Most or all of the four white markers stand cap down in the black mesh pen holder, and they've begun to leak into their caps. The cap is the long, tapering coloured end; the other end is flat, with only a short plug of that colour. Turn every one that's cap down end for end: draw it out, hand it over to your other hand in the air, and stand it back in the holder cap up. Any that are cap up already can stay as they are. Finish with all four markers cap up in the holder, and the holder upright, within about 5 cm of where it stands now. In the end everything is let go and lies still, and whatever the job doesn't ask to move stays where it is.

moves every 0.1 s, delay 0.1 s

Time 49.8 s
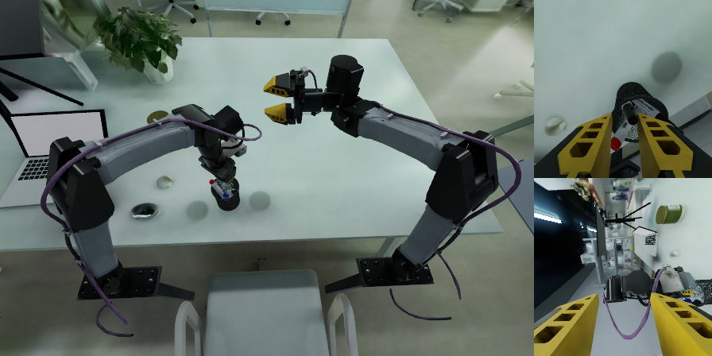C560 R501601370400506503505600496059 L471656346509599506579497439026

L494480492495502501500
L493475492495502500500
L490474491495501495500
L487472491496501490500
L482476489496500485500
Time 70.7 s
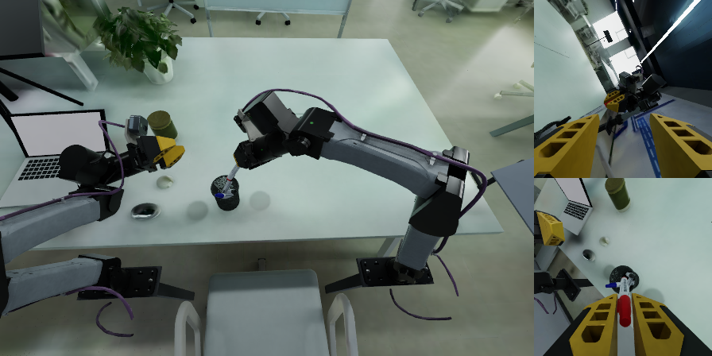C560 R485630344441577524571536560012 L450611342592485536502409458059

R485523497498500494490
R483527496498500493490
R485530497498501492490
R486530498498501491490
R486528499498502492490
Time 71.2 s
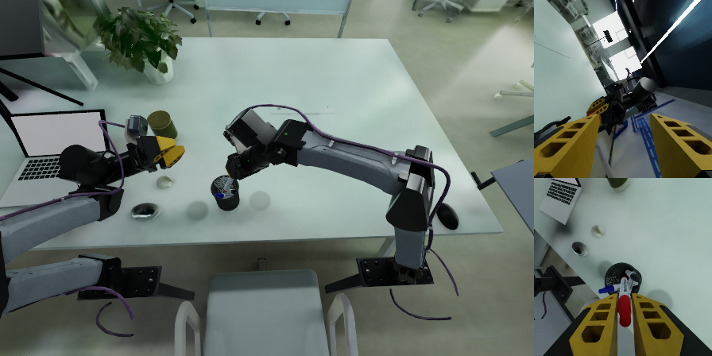C560 R478644342447583519573533560012 L450611342592485536502409458059

R488526499499502492490
R491525498499501492490
R493519499500501495490
R494512501501501498490
R497504502502501499515
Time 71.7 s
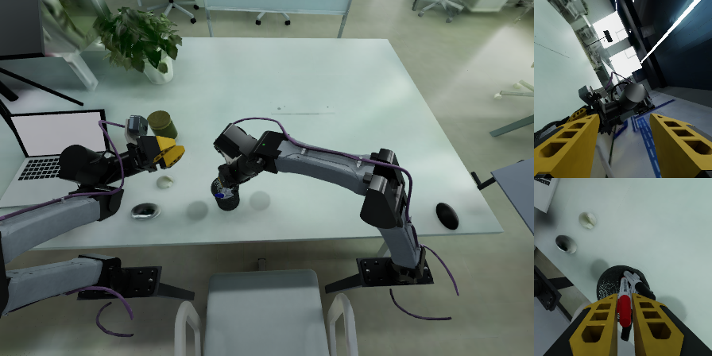C560 R473654342452586517575530559012 L450611342592485536502409458059

R497500503502502500515
R502492504503501499512
R507485505503501499500
R509482505503501499500 L500500500500500501521
R510479505503501499500 L500500500500500501521
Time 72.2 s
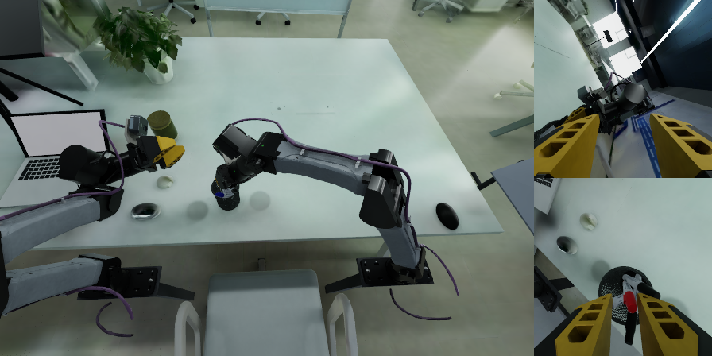C560 R472654342451585517575531559026 L450611342592485536502409458069

R513471502503500499500 L500500500500500501511
R517463500503500499500 L500499500
R520450493503500500500
R521438487504500501500 L500497500
R518437488504500503500 L500497499
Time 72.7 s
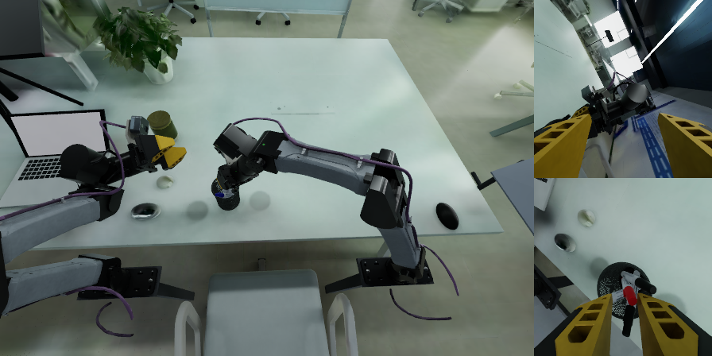C560 R475652341453587516576530558026 L450612342592487536503409459080

R516437488505501504540 L500497499
R515443485504501504540 L500497499
R515450482503501502534 L500496499
R514456485503501502514 L500496499
R513458487503501502507 L500496499
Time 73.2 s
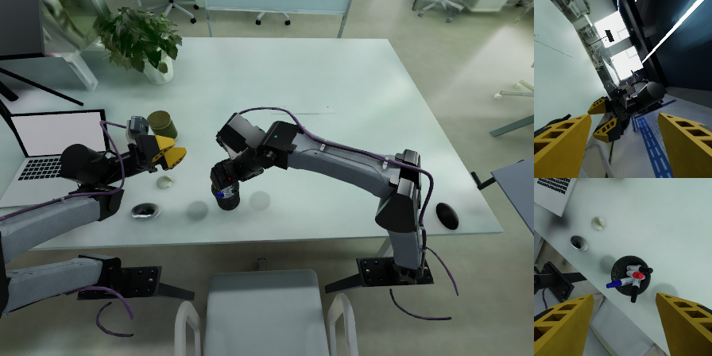C560 R477639336450585517574532559079 L450612342592487536503409459080

R514459490503501503500 L500497500
R513459490503501503500 L500498500
R513459490503501503500
R512460490503501503500
R512461491503501503500
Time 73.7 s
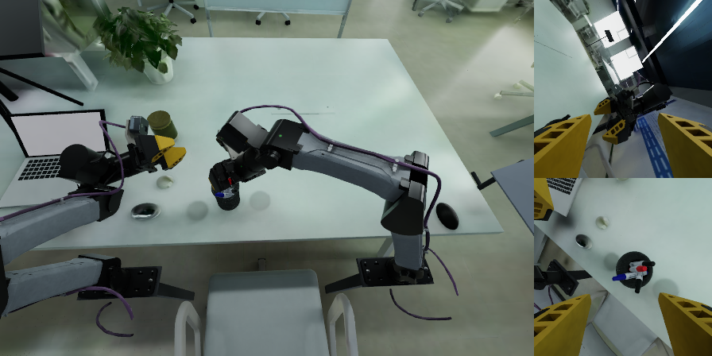C560 R478636334450585517574532559079 L450612342592487536503409459080

R511463491503501503500
R510464491503501503500
R510465492503501503500
R510466494504501503500
R511467496504501503500
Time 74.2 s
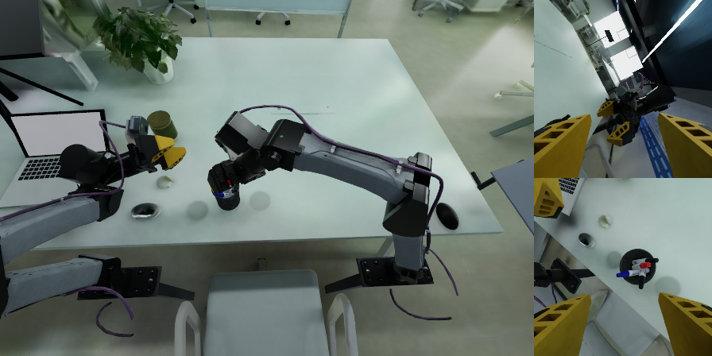C560 R478635332449585516574533559079 L450612342592487536503409459080

R511468497504501503500
R511468496504501503500
R511469496504501503500
R509472497503501503500
R506481498
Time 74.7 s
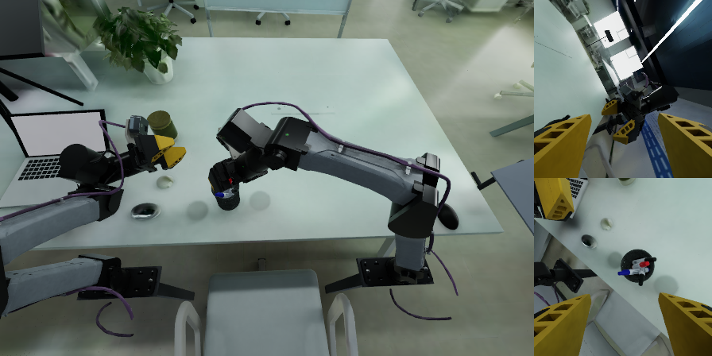C560 R480628331447583519573533559079 L450611342592486536503409458080

R503494500
R501505500
R500508500
R499507500
R498507501
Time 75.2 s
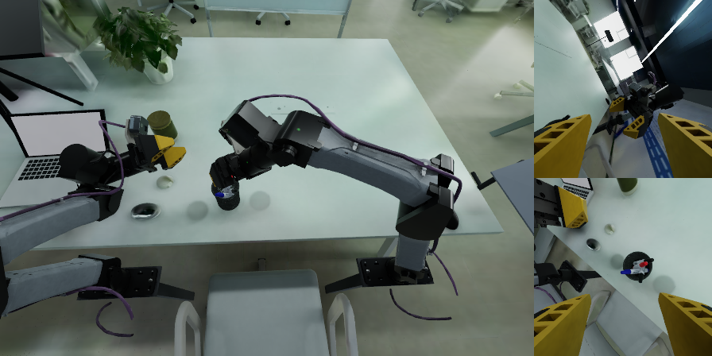C560 R481625331446582520573533559079 L450611342592486536503409458080

R498506501
R498506501
R498506501
R498506501
R498506501
R498506500
R498506500
R498505500
R498505501
R499504500
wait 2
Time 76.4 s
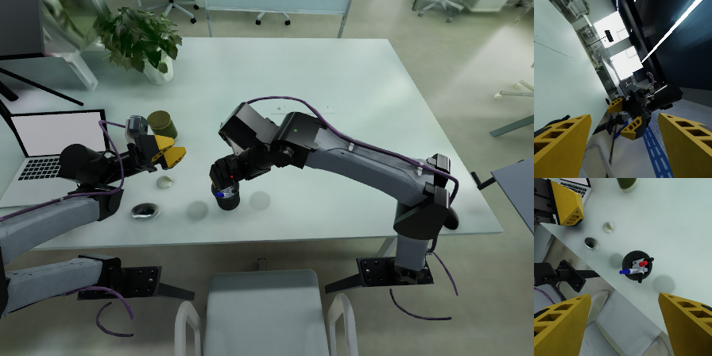C560 R480627331447583520574533559079 L450611342592486536503409458080

hold
hold
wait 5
R499497500
R499497500
R499497500
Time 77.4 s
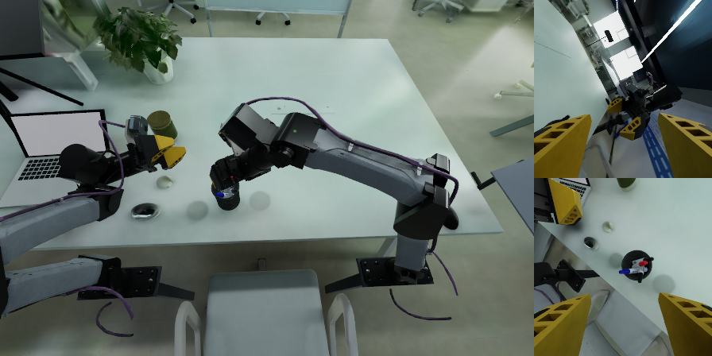C560 R480627331448583520574533559079 L450611342592486536503409458080

R499497500
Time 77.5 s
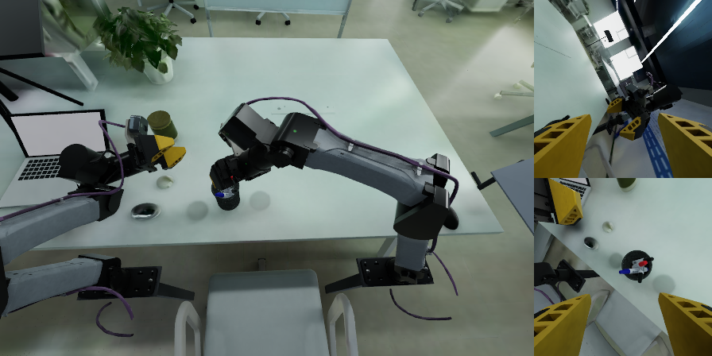C560 R480627331448583520574533559079 L450611342592486536503409458080

done
